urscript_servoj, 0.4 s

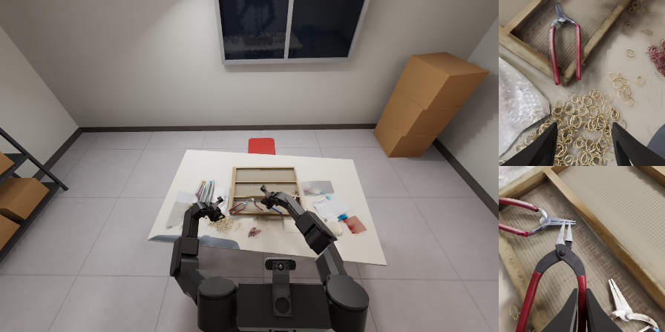R joints -56 4 53 -38 -46 28 41, 624 29 61, 34 58 -74, 79 -60 -10, 7. L joints 37 -34 -15 61 56 -59 -73, 516 282 97, 26 -55 -79, -83 -55 11, 49. Camera -122 73 1216, 68 3 -74, 1 -100 -3
servoj([-0.9808, 0.0659, 0.9202, -0.6552, -0.7944, 0.4873, 0.7145]) # right
rq_move(236) # right
servoj([0.6377, -0.5911, -0.2635, 1.0675, 0.9801, -1.0214, -1.2657]) # left
rq_move(130) # left

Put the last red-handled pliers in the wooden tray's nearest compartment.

servoj([-1.0374, -0.0099, 0.9685, -0.3889, -0.7457, 0.5817, 0.5790]) # right
rq_move(255) # right
rq_move(128) # left
